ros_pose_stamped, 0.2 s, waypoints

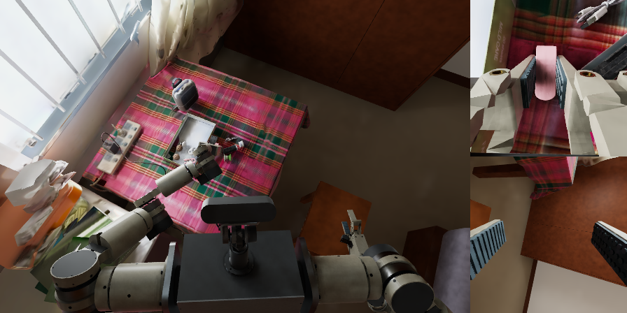R 212 -448 96, 92 0 -39, 39 1 92, 76. L 559 77 23, 41 -13 -90, -31 -95 0, 17. Camera 44 17 1248, 36 -2 -93, -4 -100 1
right_pose: {position: {x: 0.2116, y: -0.4477, z: 0.0959}, orientation: {x: 0.587, y: 0.590, z: 0.389, w: 0.395}}
right_gripper: {position: 0.0756}
left_pose: {position: {x: 0.5587, y: 0.0769, z: 0.0229}, orientation: {x: 0.963, y: -0.152, z: 0.221, w: 0.034}}
left_gripper: {position: 0.0171}

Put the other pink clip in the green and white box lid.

left_pose: {position: {x: 0.5587, y: 0.0769, z: 0.0379}, orientation: {x: 0.963, y: -0.153, z: 0.221, w: 0.035}}
left_gripper: {position: 0.0000}
